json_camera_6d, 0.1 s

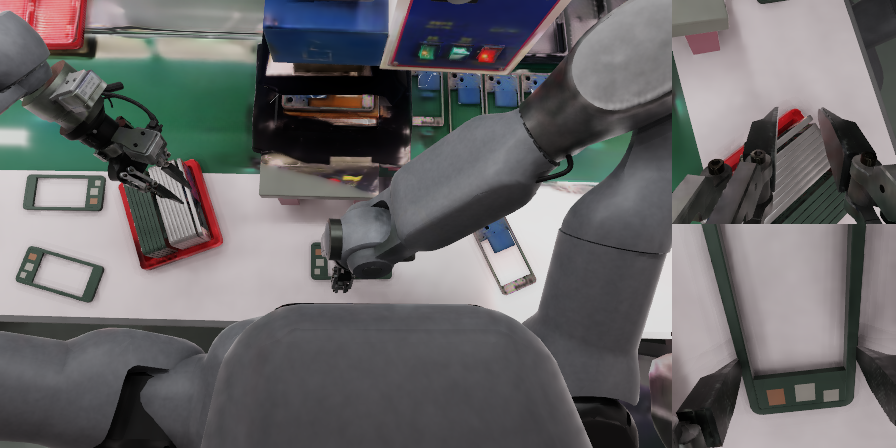R -3 75 871, -17 18 97, 1 98 -18, 76. L -256 -52 711, 46 49 74, -32 87 -38, 28. Camera 880, 0 -18 -98
{"right": {"position": [-0.003, 0.075, 0.871], "rotation": [0.986, 0.017, 0.165, 0.013, 0.984, -0.177], "gripper": 0.076}, "left": {"position": [-0.256, -0.052, 0.711], "rotation": [0.826, 0.057, -0.560, -0.319, 0.868, -0.381], "gripper": 0.028}}

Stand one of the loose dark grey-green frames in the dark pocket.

{"right": {"position": [-0.005, 0.072, 0.860], "rotation": [0.986, 0.018, 0.167, 0.012, 0.984, -0.176], "gripper": 0.067}, "left": {"position": [-0.254, -0.050, 0.695], "rotation": [0.825, -0.188, -0.534, -0.112, 0.871, -0.479], "gripper": 0.028}}
